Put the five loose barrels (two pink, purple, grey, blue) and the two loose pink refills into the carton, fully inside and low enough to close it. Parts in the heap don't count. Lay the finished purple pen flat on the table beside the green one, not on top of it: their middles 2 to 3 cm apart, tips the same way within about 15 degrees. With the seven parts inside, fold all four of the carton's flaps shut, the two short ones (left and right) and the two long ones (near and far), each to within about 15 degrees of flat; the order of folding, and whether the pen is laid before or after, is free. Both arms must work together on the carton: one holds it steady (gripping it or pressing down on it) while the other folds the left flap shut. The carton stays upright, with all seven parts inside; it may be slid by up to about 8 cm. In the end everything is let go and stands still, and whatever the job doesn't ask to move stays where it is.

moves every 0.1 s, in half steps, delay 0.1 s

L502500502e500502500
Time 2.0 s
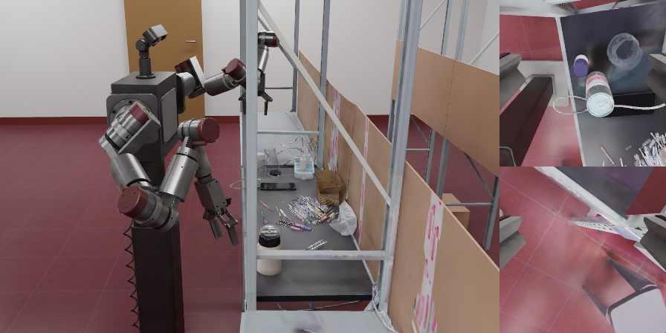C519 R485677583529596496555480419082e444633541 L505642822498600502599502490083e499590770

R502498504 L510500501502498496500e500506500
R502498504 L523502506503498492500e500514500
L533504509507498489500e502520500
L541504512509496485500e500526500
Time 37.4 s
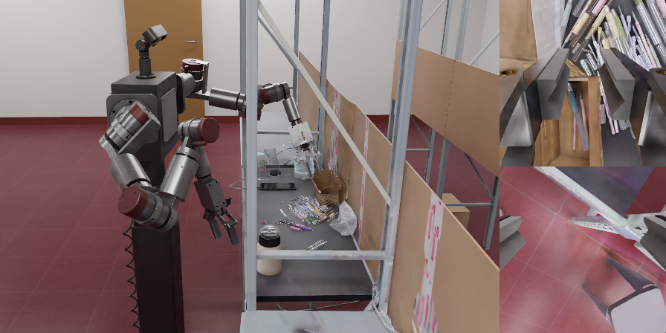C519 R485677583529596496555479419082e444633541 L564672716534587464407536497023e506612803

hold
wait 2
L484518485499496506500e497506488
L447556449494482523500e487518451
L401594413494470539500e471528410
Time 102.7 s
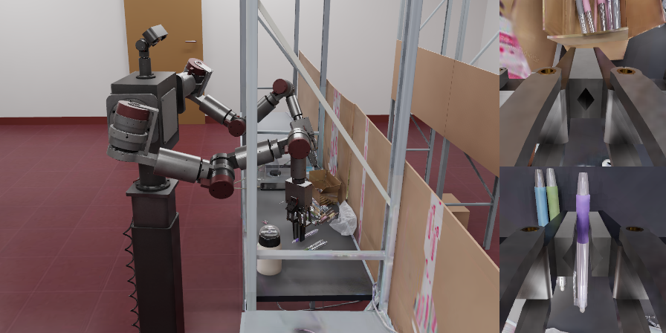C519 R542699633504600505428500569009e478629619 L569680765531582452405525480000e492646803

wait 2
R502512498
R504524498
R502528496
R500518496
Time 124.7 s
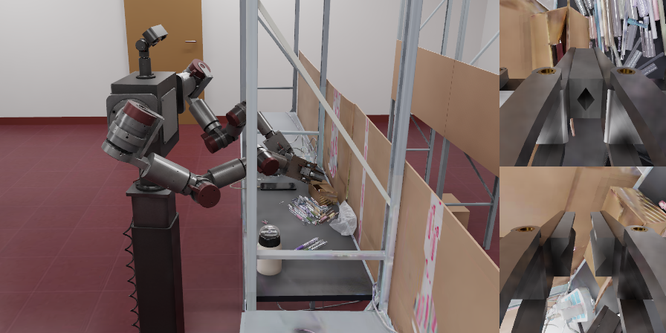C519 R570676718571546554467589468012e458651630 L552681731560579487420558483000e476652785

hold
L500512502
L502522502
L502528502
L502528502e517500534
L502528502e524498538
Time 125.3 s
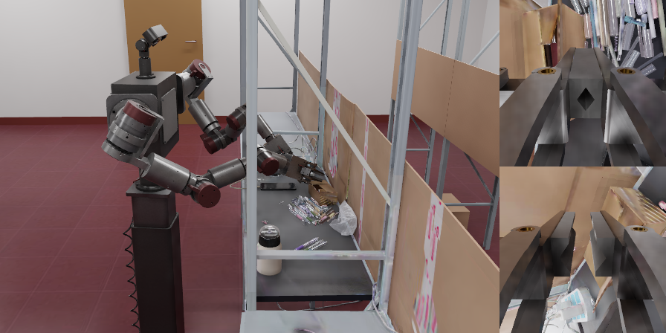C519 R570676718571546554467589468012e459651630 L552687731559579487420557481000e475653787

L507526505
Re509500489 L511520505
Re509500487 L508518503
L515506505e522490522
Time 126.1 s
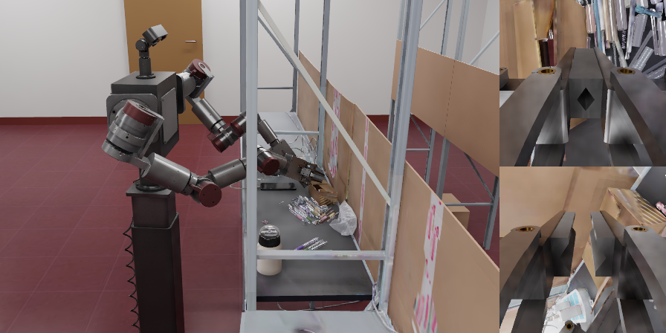C519 R570676717571546554466589468012e459651629 L557690732560579487420557482000e482651794

L524486504
L525488506e525480514
L525490506e526480516
L527494507
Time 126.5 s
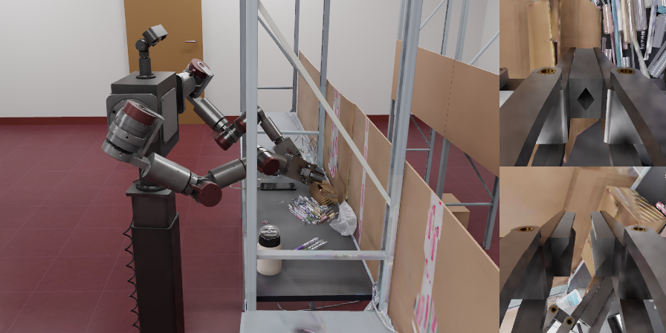C519 R570677717571546554466589468012e460651629 L563688734560579487420557482000e486647795

Re507500489 L527496507
Re509500489 L527498505
L527500505
L527502505
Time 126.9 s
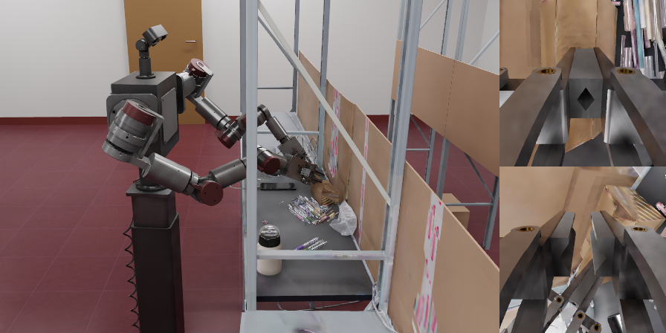C519 R570676717571546554466589468012e460651628 L568687735560579487420558482000e489645797

L527502507
L525506508
L525508506
L523508506
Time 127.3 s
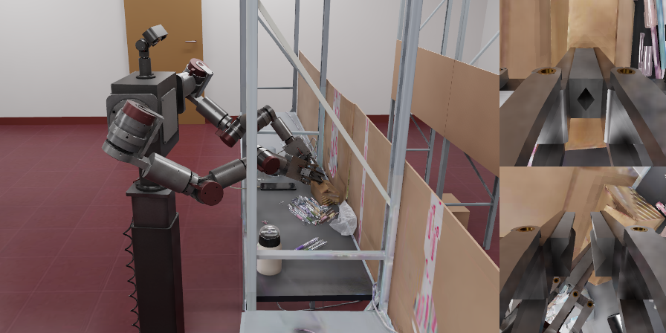C519 R570677717571546554466589468012e460651628 L573689736560579487420558482000e490644797

L520508504
L512512503
L506514501e503498510
R496492496 L498500502e505496512
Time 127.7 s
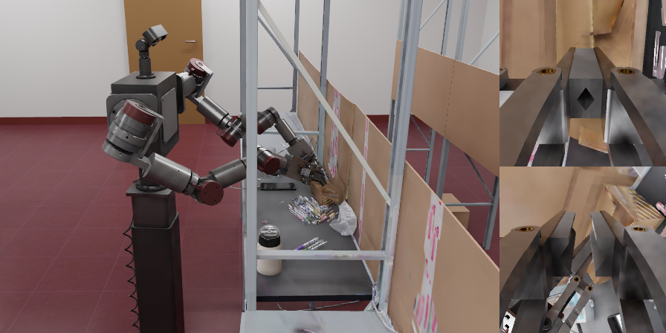C519 R570677717571546554466589468012e461651627 L577691736560579487420558482000e491643798

R491484493 L493482507
R489480491500500500508 L490476505
R489482489500500500508 L490474503
R489482491500500500512 L490476505500500500514
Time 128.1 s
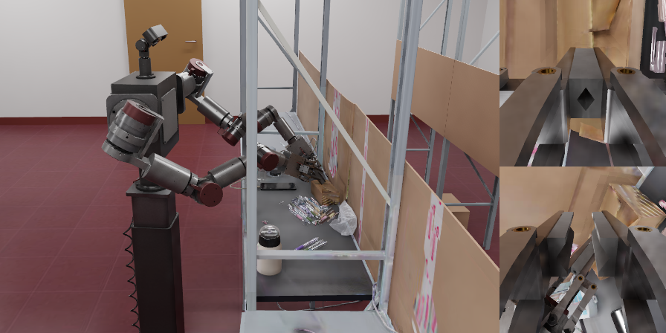C519 R568672716570546554467589468018e460651627 L574687738560579488420558483000e492642799

R489482491500500500508 L490476505500500500511
R489482491500500500511 L490476505500500500520
R489482491500500500507 L491476507500500500512
R489482491500500500511e507500487 L491476507498500500519
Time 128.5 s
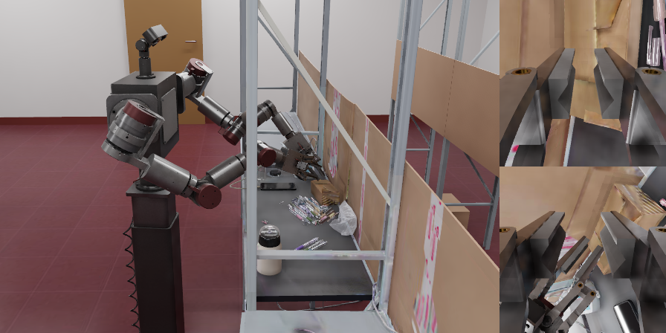C519 R565668715570546554467589468031e460652625 L572682739560579488420557482021e492641799

R489482491500500500508e507500487 L490476505498500500513
R491482489498500498511 L491476507500500500519
R489482491500500500507 L490476505500500498513
R493488495 L494484503500500498507
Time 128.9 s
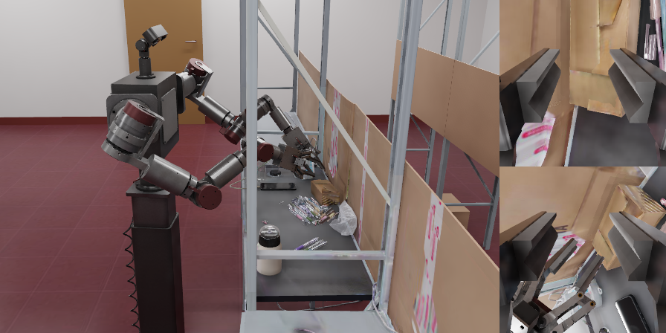C519 R563664713570546554467589468043e460653624 L570677740560579487420557482044e493640800

R500498498 L498496502
hold
hold
hold
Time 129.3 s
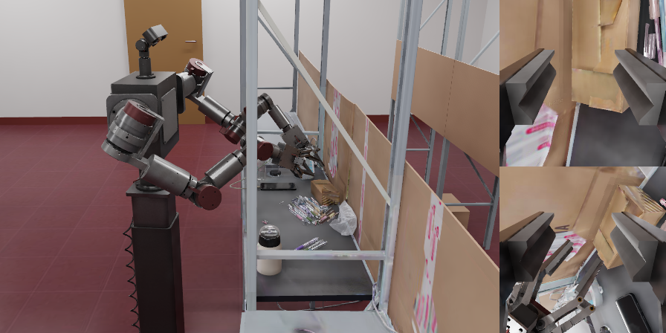C519 R563664712570546554467589468044e460653623 L570677740560579487420558482044e493640800

hold
hold
hold
hold
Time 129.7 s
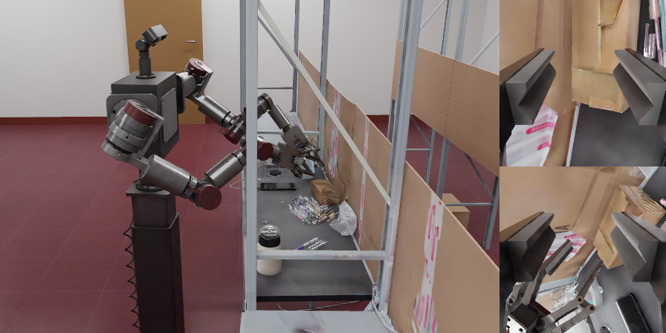C519 R563664712570546554467589468044e460653623 L570677740560579487420558482044e493640800

hold
hold
hold
hold
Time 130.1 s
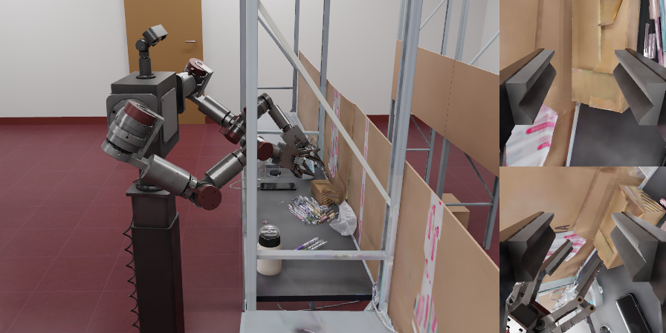C519 R563664712570546554467589468044e460653623 L570677740560579487420558482044e493640800

hold
hold
hold
hold
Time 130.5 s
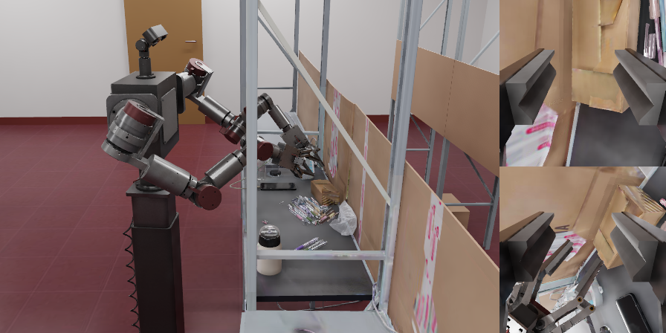C519 R563664712570546554467589468044e460653623 L570677740560579487420558482044e493640800

done
